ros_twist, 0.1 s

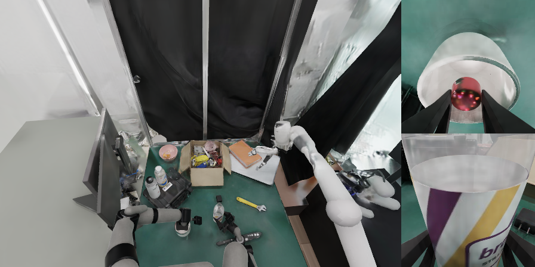R 389 -184 62, 76 65 -9, 65 -76 1, 59. L 339 44 86, 1 16 -99, -100 6 0, 31. Camera -60 -65 1280, 69 -4 -72, -8 -100 -2

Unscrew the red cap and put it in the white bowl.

right_twist: {linear: {x: 0.003, y: 0.002, z: -0.002}, angular: {x: 0.00, y: 0.00, z: 0.00}}
right_gripper: {position: 0.046}
left_twist: {linear: {x: -0.006, y: 0.017, z: -0.066}, angular: {x: 0.01, y: 0.02, z: 0.01}}
left_gripper: {position: 0.020}
